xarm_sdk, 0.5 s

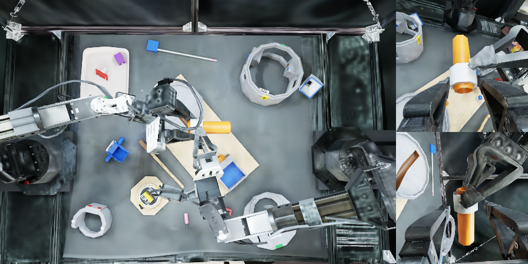R 61 -7 240, 92 26 -29, 30 -1 95, 50. L 79 6 234, -15 -87 -47, -95 0 30, 37. Camera 7 6 846, 10 -2 -99, 0 -100 2
right.set_servo_cartesian([61.1, -6.8, 239.8, 106.6, -4.7, 104.2])
right.set_gripper_position(683)
left.set_servo_cartesian([79.5, 6.5, 234.1, 147.7, -55.9, -62.3])
left.set_gripper_position(511)

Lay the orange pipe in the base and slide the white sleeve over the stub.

right.set_servo_cartesian([69.5, -4.2, 235.0, 106.5, -4.2, 104.1])
right.set_gripper_position(700)
left.set_servo_cartesian([79.6, 6.6, 233.9, 147.8, -55.9, -62.4])
left.set_gripper_position(0)
